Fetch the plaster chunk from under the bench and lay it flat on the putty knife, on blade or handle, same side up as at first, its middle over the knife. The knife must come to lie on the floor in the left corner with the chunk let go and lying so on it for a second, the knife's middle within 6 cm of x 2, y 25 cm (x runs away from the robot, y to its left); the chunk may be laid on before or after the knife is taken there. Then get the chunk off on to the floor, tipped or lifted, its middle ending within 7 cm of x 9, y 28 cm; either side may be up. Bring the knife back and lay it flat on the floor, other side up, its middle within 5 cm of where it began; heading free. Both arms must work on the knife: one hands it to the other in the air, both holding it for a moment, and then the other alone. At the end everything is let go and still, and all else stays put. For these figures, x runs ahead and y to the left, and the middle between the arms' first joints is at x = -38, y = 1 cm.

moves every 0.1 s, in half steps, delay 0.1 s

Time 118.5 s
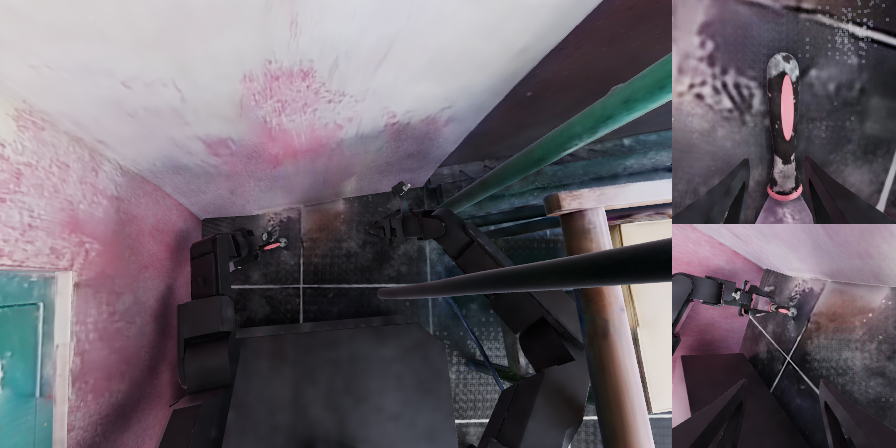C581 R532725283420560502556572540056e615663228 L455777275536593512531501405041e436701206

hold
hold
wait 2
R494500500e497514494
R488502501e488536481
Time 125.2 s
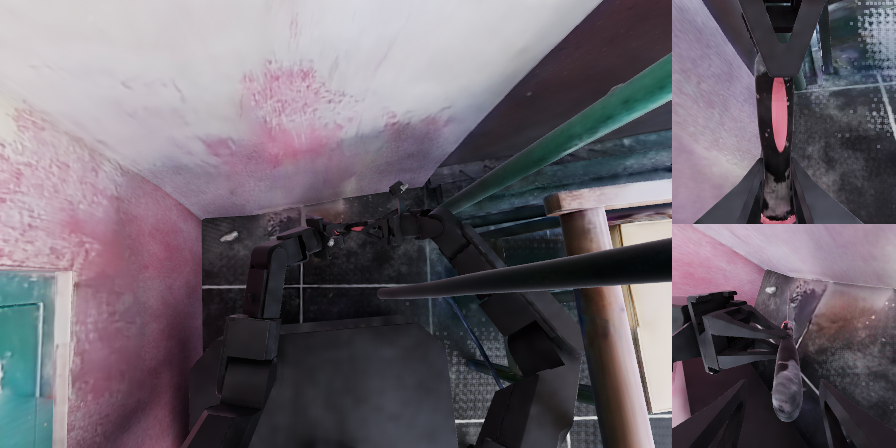C581 R530725284420560502556573540056e613669225 L519734285582545536523532408020e454705199

L498496498
L498496498
L498496498
hold
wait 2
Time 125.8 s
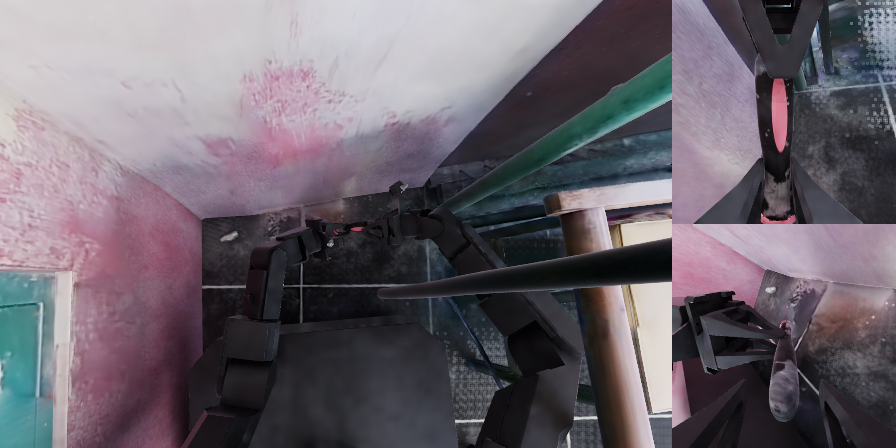C581 R530725284420560502556573540056e613669225 L518734285582544537523532408020e454705199

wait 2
L518488496500502502490
L537476491
L535476495
L530480498502502494490e512500501
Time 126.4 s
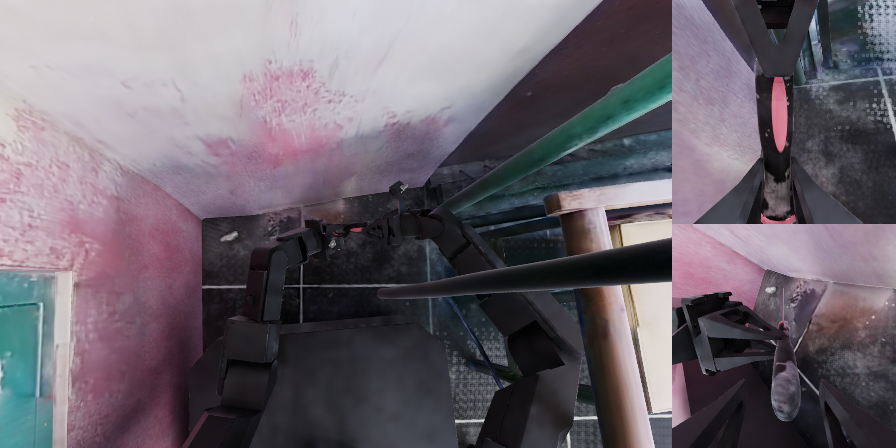C581 R530725284420560502556573540056e613669225 L520733284581547536522533408020e455705198

L512490501e500498504
L506496500
L502496502
L502496502
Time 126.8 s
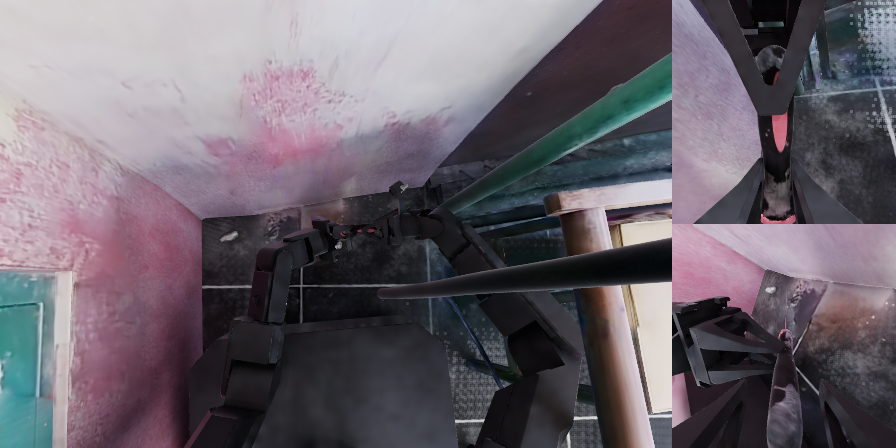C581 R530725284420560502556573540056e613669225 L522732283582545536522533408020e457705198

L502498502
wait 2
R500500500500500500460
R500500500500500500460
R500500500500500500460
R500500500500500500478
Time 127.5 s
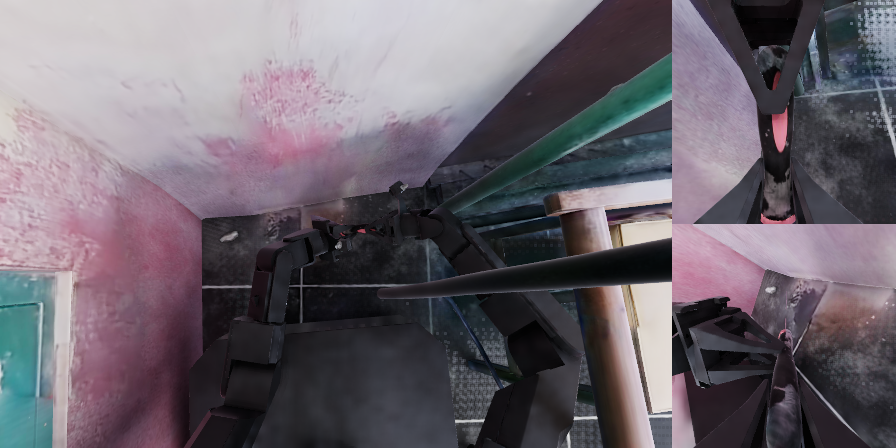C581 R530725284420560502556573540020e613669225 L523731283582545536522533408020e457705198

R498498500500500500481
R498498500500500500481
R498498500502500500481
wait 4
L500498500500500500540
L500498500500500500540
L500500502500500500540
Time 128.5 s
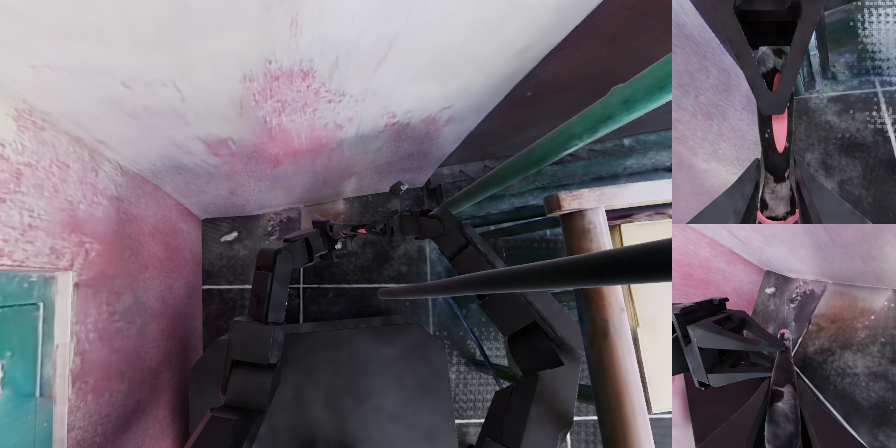C581 R530726284420560502556573540020e613669225 L523731283582545536522533408046e457705198

L500502502500500500522
L500500500500500500507
hold
hold
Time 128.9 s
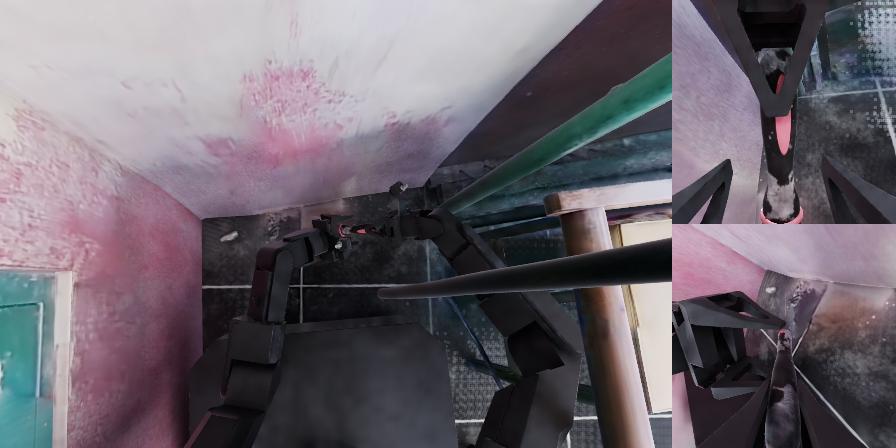C581 R530725283420560502555573540020e613669225 L523731284582545536522533408067e457705199

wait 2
R502500502536474499490
R502500502572446498490
R509508507577444496490
R508506519577446496490
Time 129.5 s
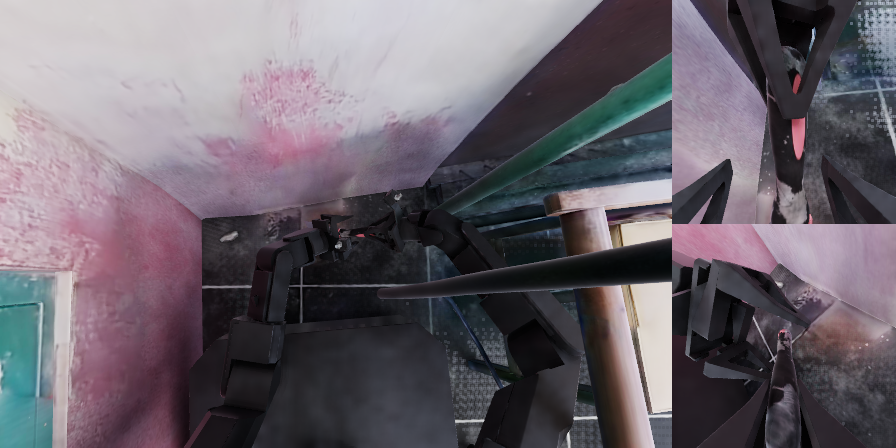C581 R530726281420560501535545582020e612669226 L523731284582545536522533408067e456705199

R503498516578442498490 Le480498504
R498492520580444501490 Le475498506
R494484520580444503490 L492514497500502506500
R489478511580440503490 L492504503
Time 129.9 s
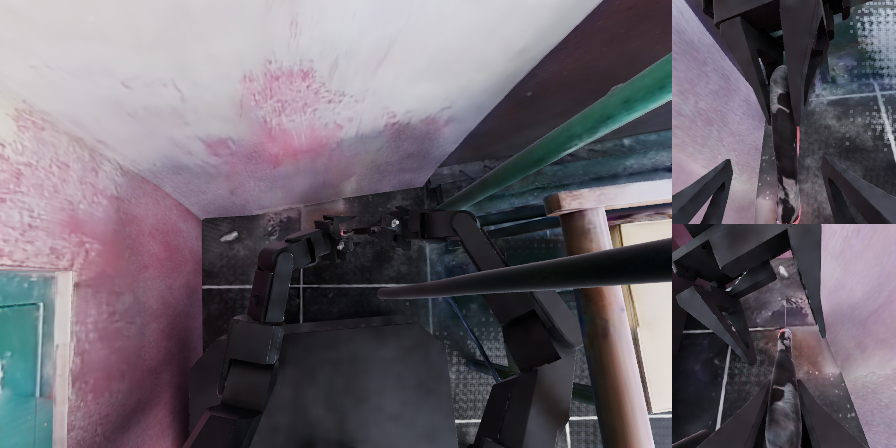C581 R532729283421561502493487599020e611667229 L523731283582545536522533408067e455705199

R486476503582436501490
R499484494583436495490 L502496502e479496508
R515496491581438493490 Le475496508
R515498491581438495490 L494508500501502506500
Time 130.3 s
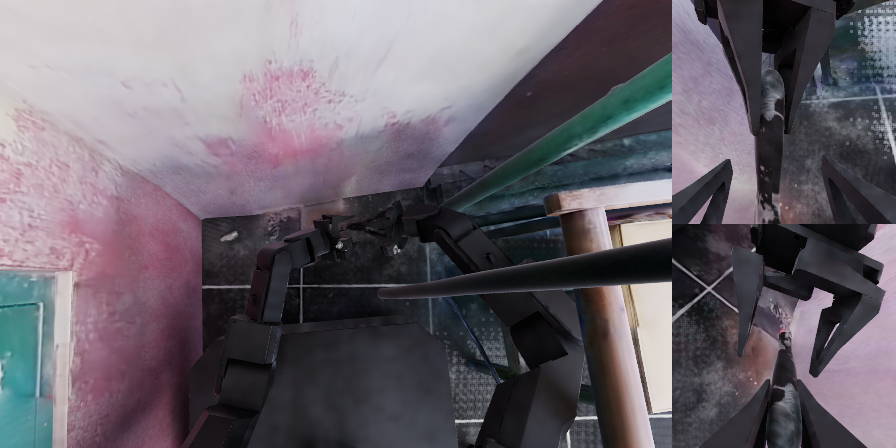C581 R529726284419559503453434558020e612663231 L523730283582544536522533408067e453705199

R510500495581438495490 L500504500
R514500497581440495490 L508502501
R520502504579442494490 L508502501
R525508510579444492490 L504500500e481496508
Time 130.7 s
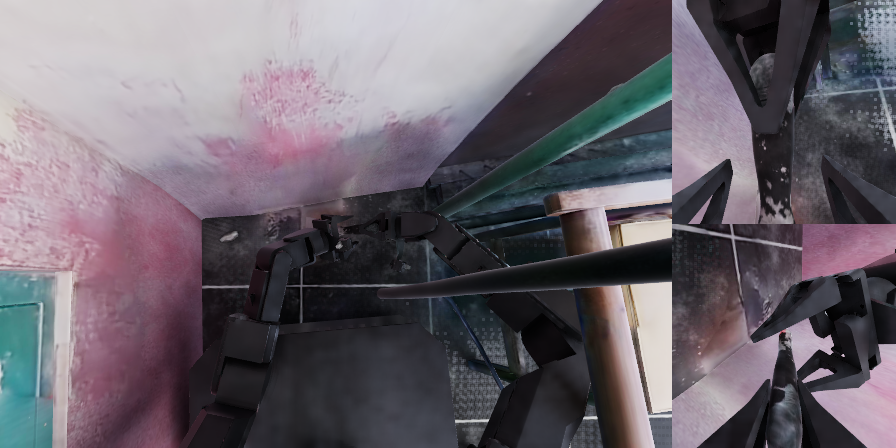C581 R526724281418557500444420481020e614660232 L523732283581546536522533408067e451705200

R529510516545474494490 L502496502e481496508
R527508516506500495490 L496502500
R519502512 L494504501
R517500511 L498502500
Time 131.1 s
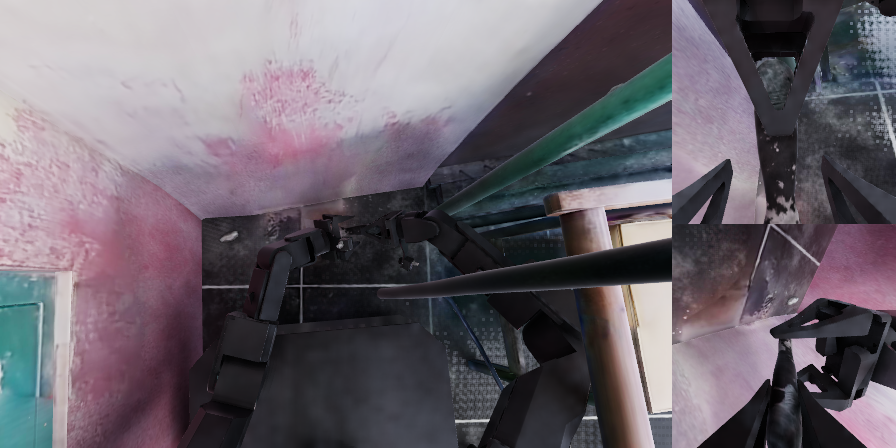C581 R528726281419559500446427459020e613660233 L524731284582544536522533408067e450704201

R515498511
R515498513
R515500509
R512502505
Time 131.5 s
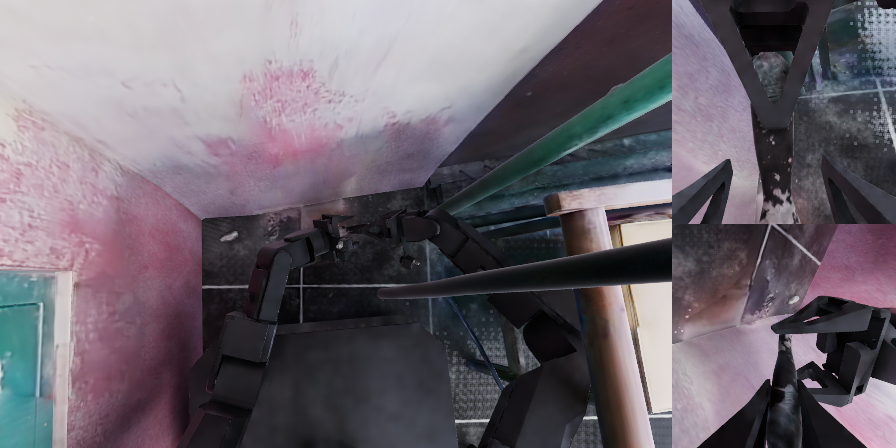C581 R529725283420560501445427459020e614659233 L523732284582545536522533408067e449704201

R508502501
hold
hold
hold
L496502502500500500460
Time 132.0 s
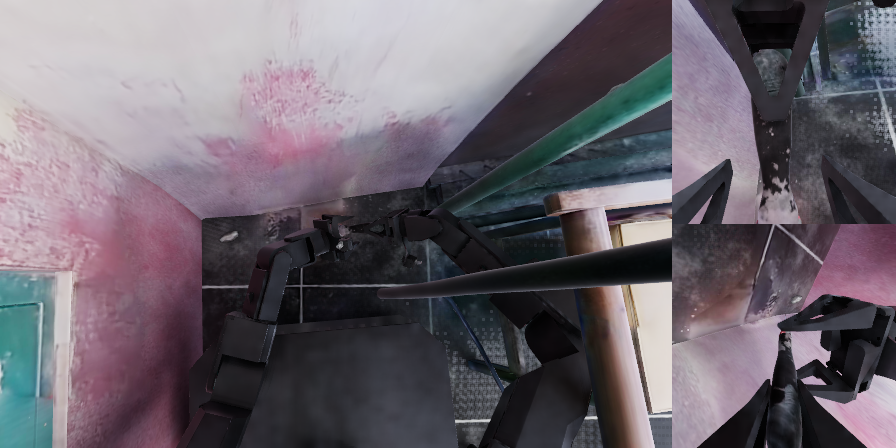C581 R530725283420560501445427460020e614659233 L523732283582545536522533408067e449704201

L492504501500500500460
L492504501500500500460
L498500502500500500468
L500500502500500500478
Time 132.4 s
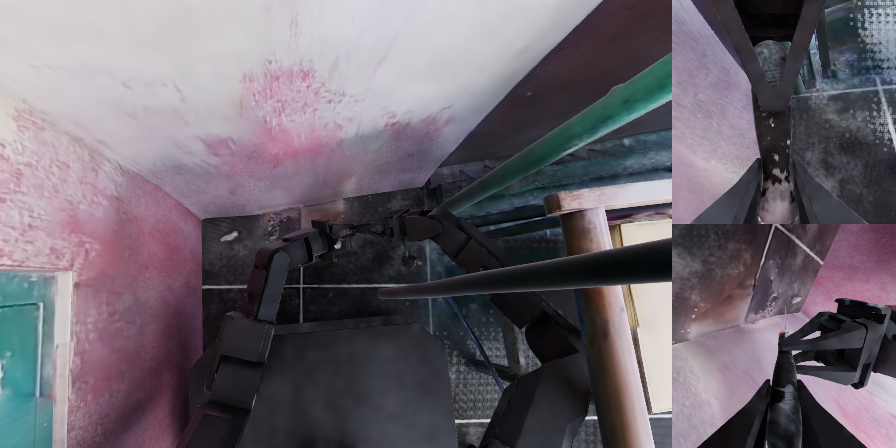C581 R530725283420560501444427460020e614659233 L522732284582545536522533408023e449704201

L500498502500500500478
L500500502500500500478
hold
R500500502502500500537
R500500500502500500537
R500502500500500500532
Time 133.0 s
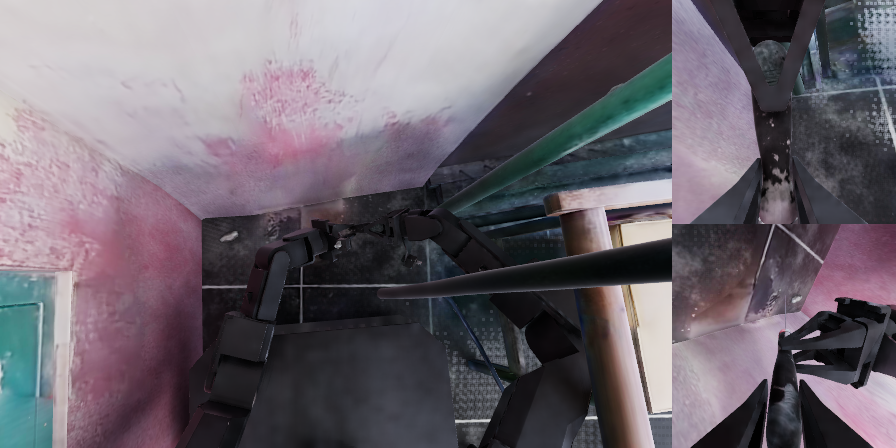C581 R530725283420560502444427460044e614659233 L522733284582545536522533408023e449704201

R500502498500500500512 L500496502
L500496502
L500496502
L500496502
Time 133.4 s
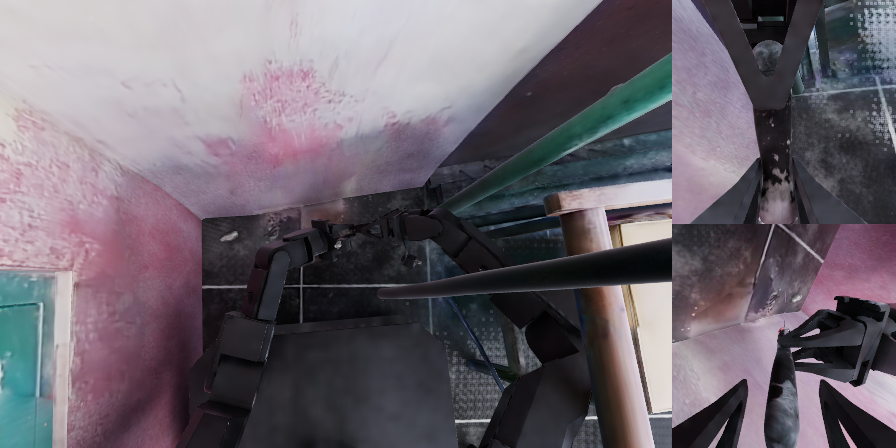C581 R530725283420560502444427460056e614659233 L522733284582545536522533408023e447704201

L500496502
L476514502
L454534500
L439556491495502512490
L444568479490506519490
L462558471488510519490
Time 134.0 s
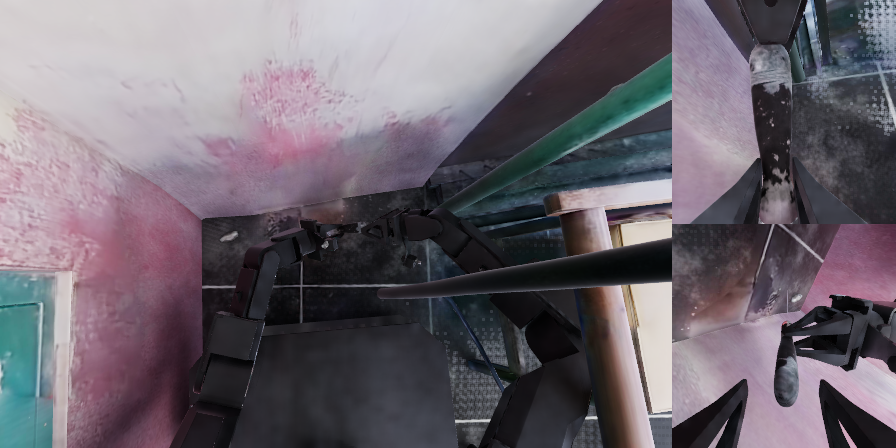C581 R530725283420560502444427460056e614659233 L512740283580549534519533408023e442703202

L470552469488512521490
L471554465486512527490
L471556459483514531490
L475556458483516531490
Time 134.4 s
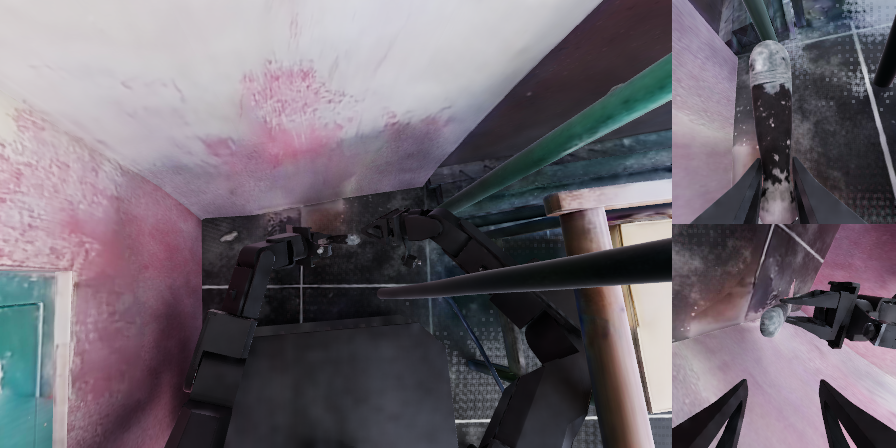C581 R530725283420560502444427460056e614659233 L506750276572566522506526404023e438702203

L475554460485516531490
L473554460485514531490
L472556455483514531490
L474558456484514529490
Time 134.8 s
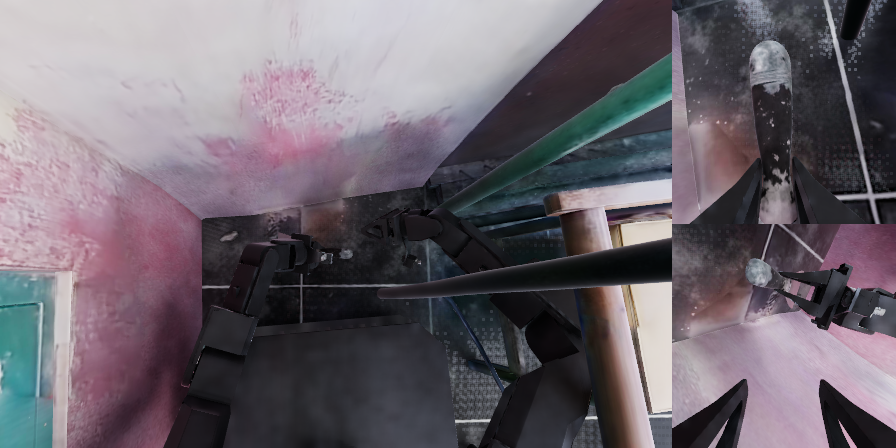C581 R530725283420560502444427460056e614659233 L500761268556582508491516402023e438701206

L477558460484514529490
L492534475489508515490
L496532480491506511490
L496536480493508511490
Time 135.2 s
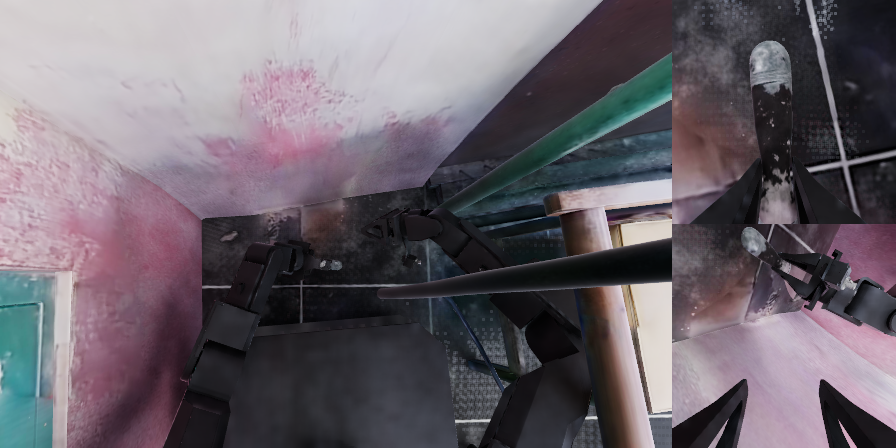C581 R530725283420560502444427460056e614659233 L495769264543590499483507402023e438700209

L496540476491508511490e504490520
L504524480493504507490
L501520488
L502522494
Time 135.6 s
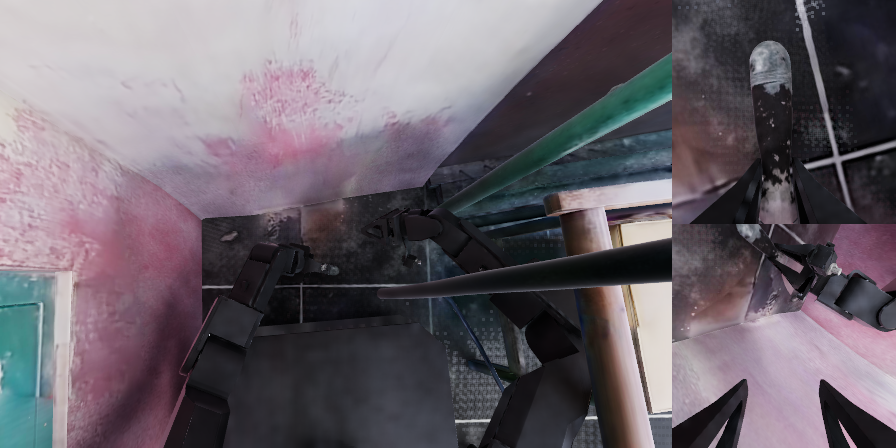C581 R530725283420560502444427460056e614659233 L493774261539592495480503402023e438698211

L501526492
L501524490496502504490
L503520490
L507516493
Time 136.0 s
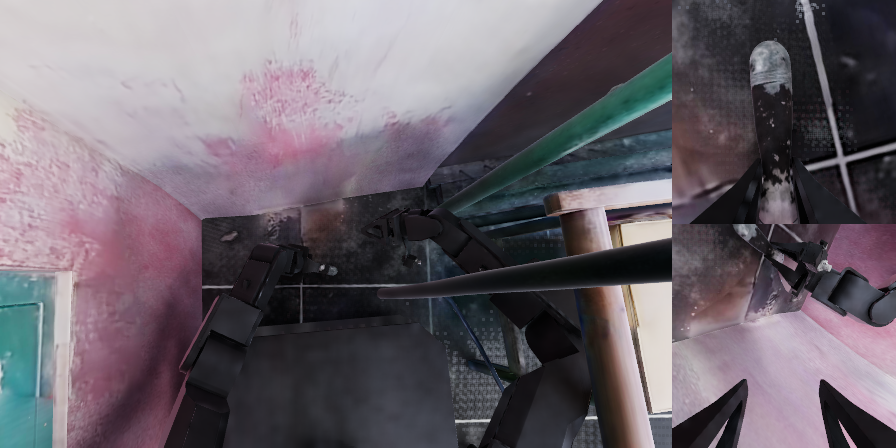C581 R530725283420560502444427460056e614659233 L492778261537593494480502402023e438698212

L511516493
L511514491
L513508491
L515504493
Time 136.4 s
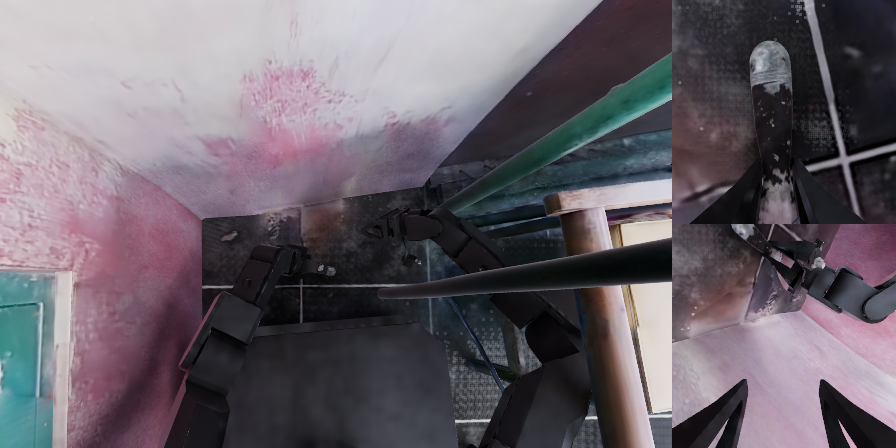C581 R530725283420560502444427460056e614659233 L491781260537593494480501402023e438697213

L514502495
L514502495
L514500495
L514500495
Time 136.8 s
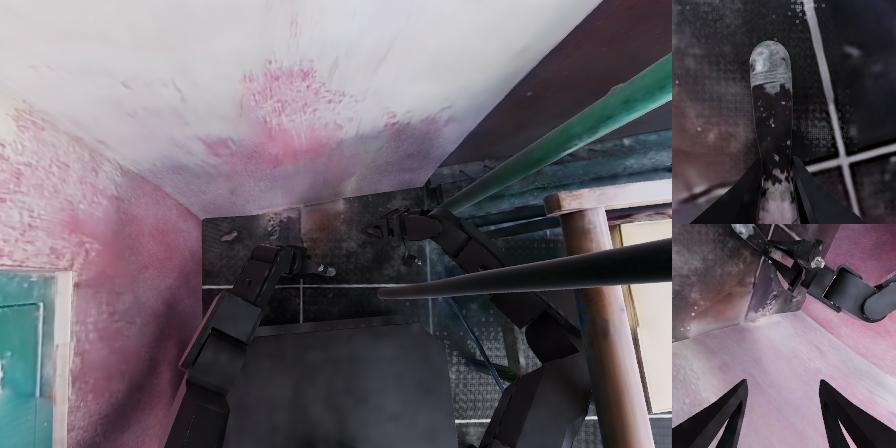C581 R530725283420560502444427460056e614659233 L491781260537593493480501402023e438697213

L514500495
L506502497
hold
hold
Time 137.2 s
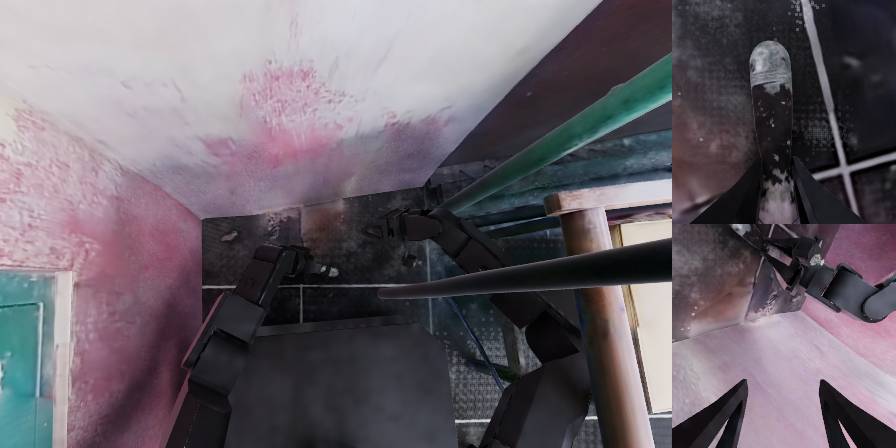C581 R530725283420560502444427460056e614659233 L493781260537593493479501402023e439697214

hold
hold
L498506498500502502490
L498512498
L500512498
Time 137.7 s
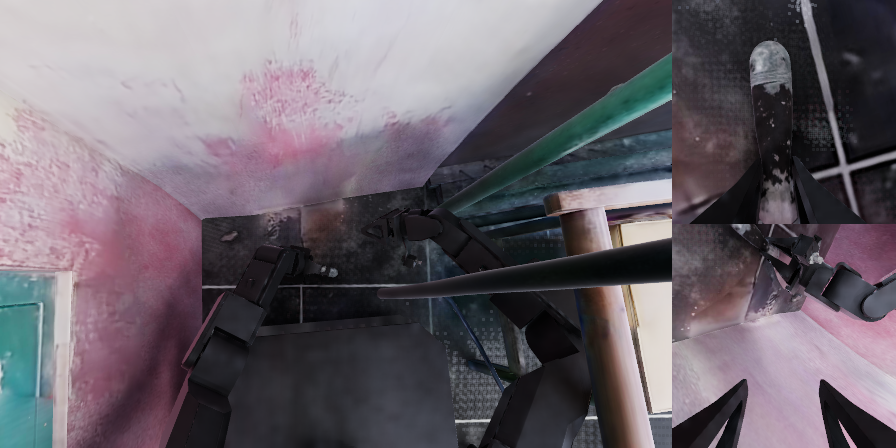C581 R530725283420560502444427460056e614659233 L492782259536593493479501402023e440697214

L502508500
L504508502
L502510502
L500512500
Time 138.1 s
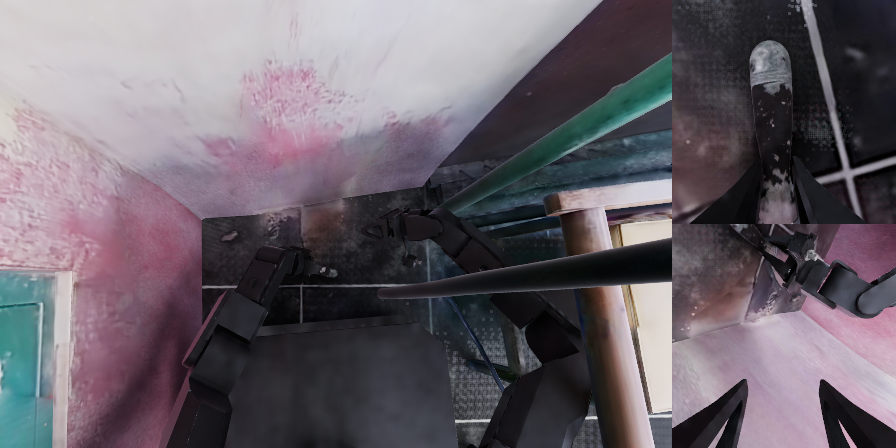C581 R530725283420560502444427460056e614659233 L493784260537593493479501402023e440697215

L500500500
L500500500500500500490
hold
hold
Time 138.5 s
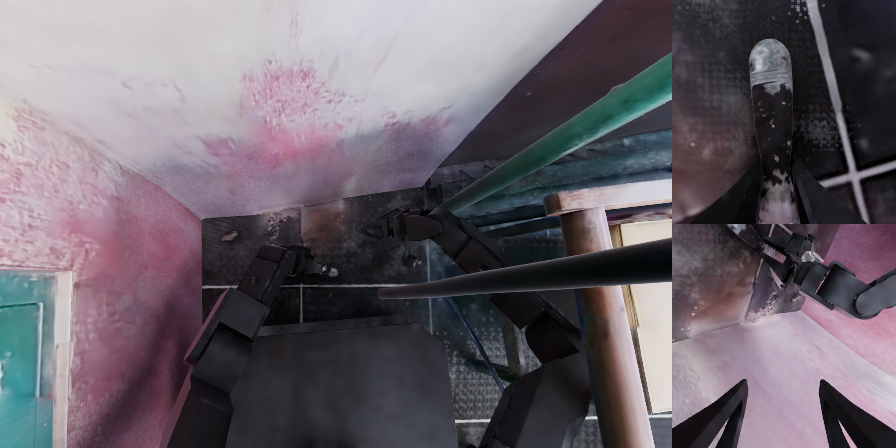C581 R530725283420560502444427460056e614659233 L493784261537593493478502402023e441696216

hold
hold
L498502498500500500526
L500500498500500500526
L500500500500500500523
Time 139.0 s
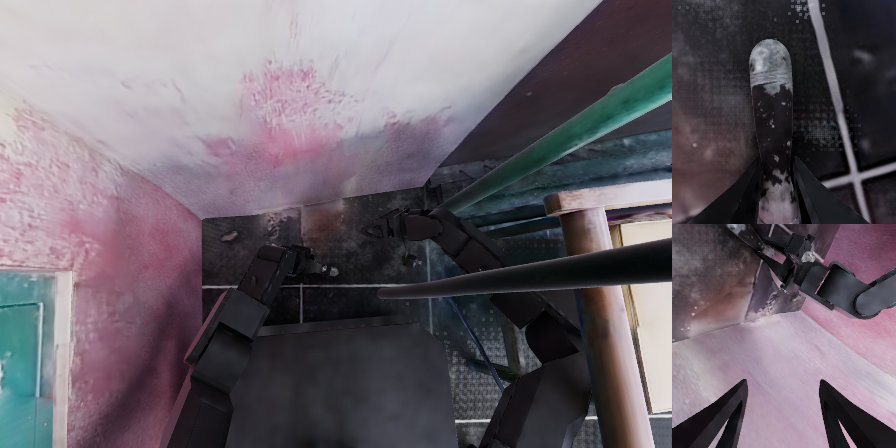C581 R530725283420560502444427460056e614659233 L493784261537593493478502402043e441696216

L500500500500500500505
hold
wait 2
L498482500
L496464500
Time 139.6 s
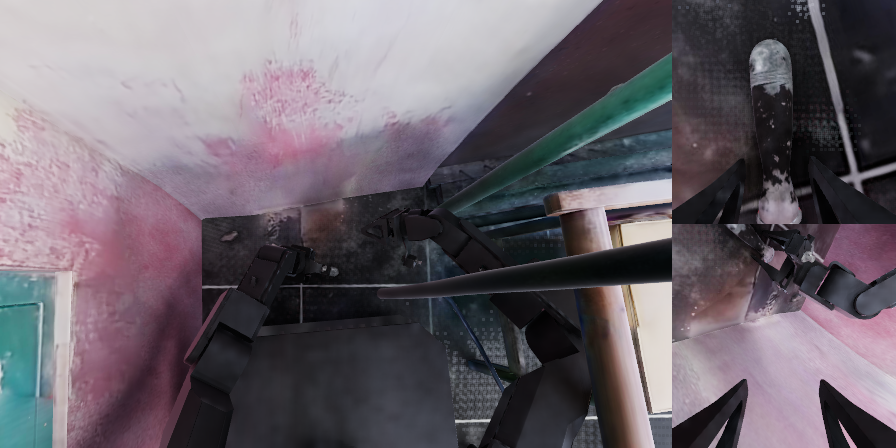C581 R530725283420560502444427460056e614659233 L493784260535593492477500403047e440697215

L503448508502500494500
L491446513
L487452515
L493456511
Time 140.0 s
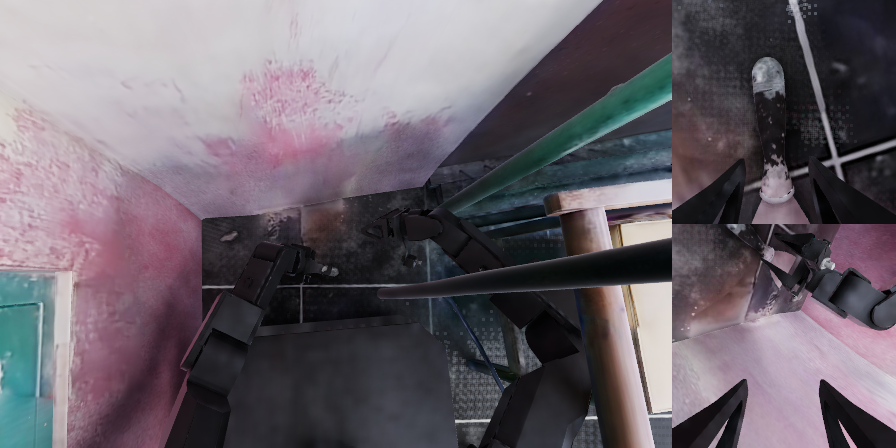C581 R530725283420560502444427460056e614659233 L493774261536593492477501403047e438698213

L496468506
L496478506
L492490503
L494496501
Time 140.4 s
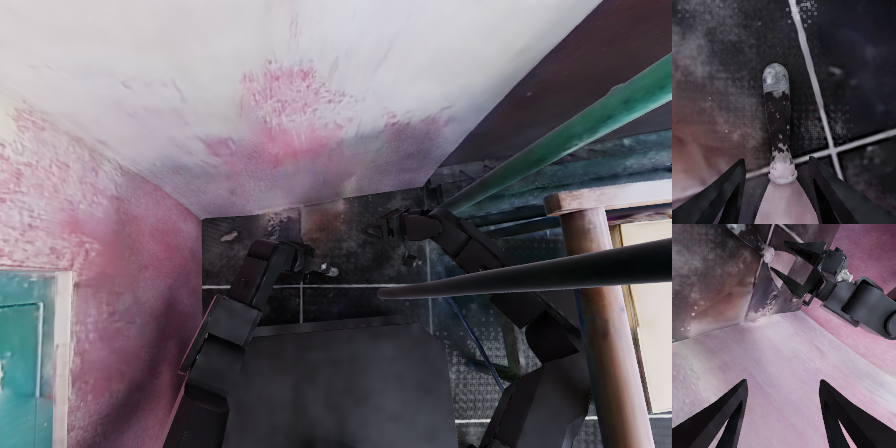C581 R530725283420560502444427460056e614659233 L493770262537592493477502403047e437698211

L494500498
L494500498
L494500500
L494498500
L494500500
hold
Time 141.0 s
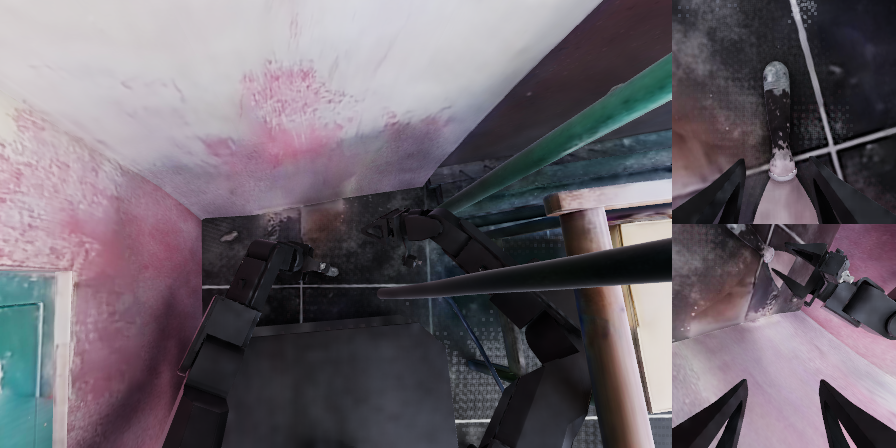C581 R530725283420560502444427460056e614659233 L492769262537592493477502403047e437698211

hold
hold
hold
hold
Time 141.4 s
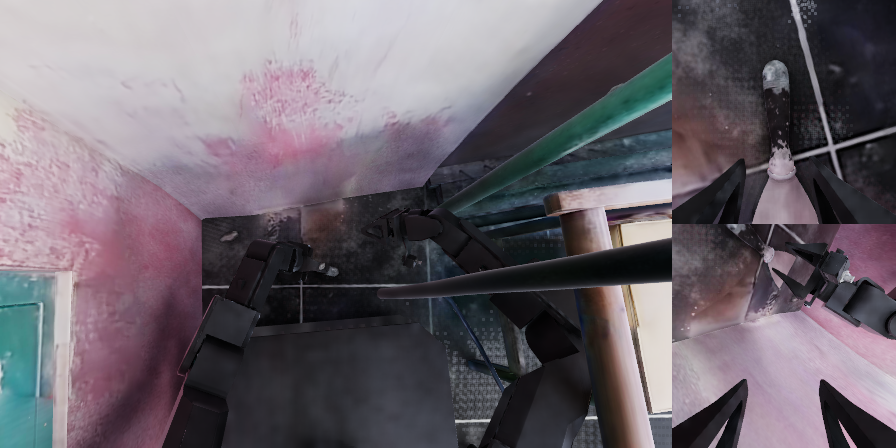C581 R530725283420560502444427460056e614659233 L492770261537592493477502403047e437698211

hold
hold
hold
hold
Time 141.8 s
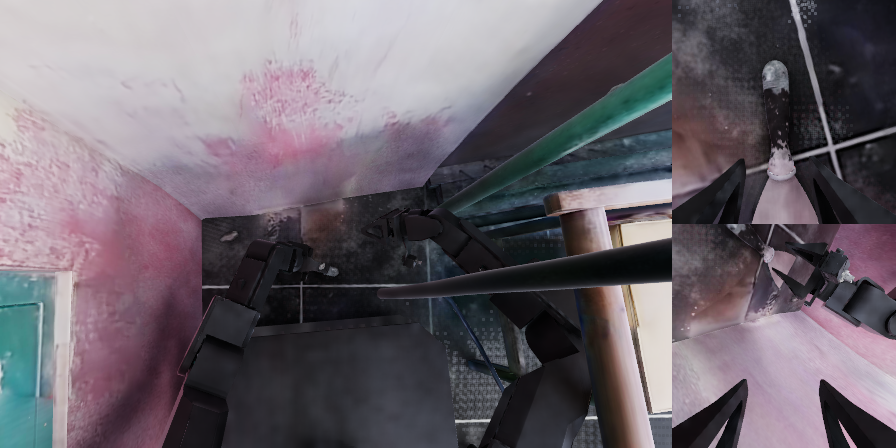C581 R530725283420560502444427460056e614659233 L492770261537592493477502403047e437698211

hold
hold
hold
hold
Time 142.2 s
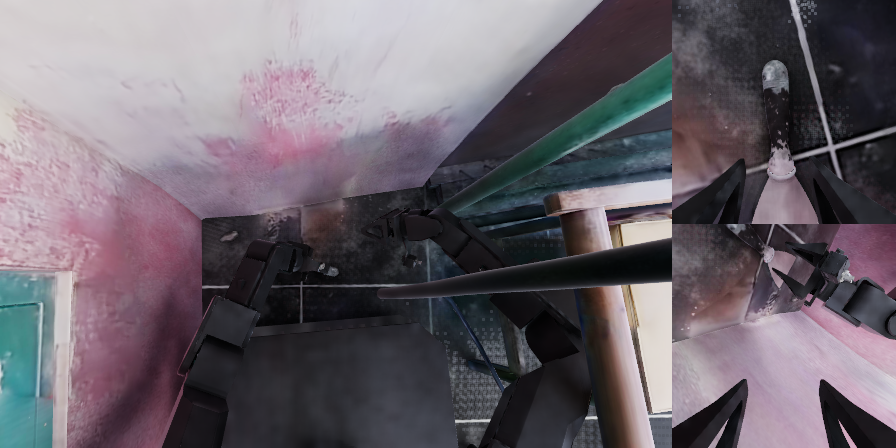C581 R530725283420560502444427460056e614659233 L492770261537592493477502403047e437698211

done
